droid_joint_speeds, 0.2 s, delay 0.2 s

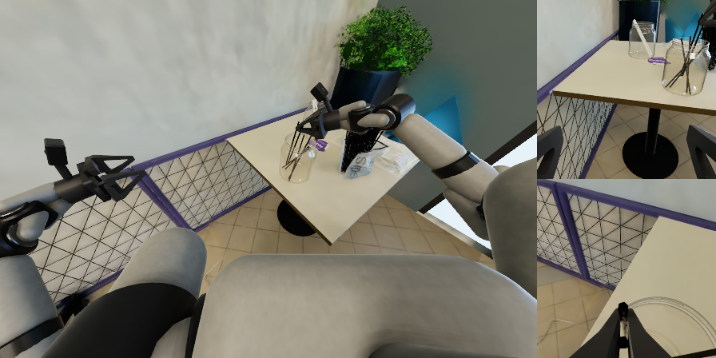R joints -29 50 -15 -128 49 45 -29, 556 -46 248, 43 79 -43, 88 -47 2, 5. L joints 33 38 76 -121 55 30 -82, 372 425 231, 75 -66 -6, -66 -75 1, 89. Torso joints 520. Base. Camera 65 58 498, 70 1 -72, 1 -100 0

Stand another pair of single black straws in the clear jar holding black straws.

[0.06, -0.03, -0.06, 0.03, -0.10, -0.08, 0.00, 0.97, 0.00, 0.00, 0.00, 0.00, 0.00, 0.00, 0.00, 0.01, 0.000, 0.000, 0.000, 0.00]
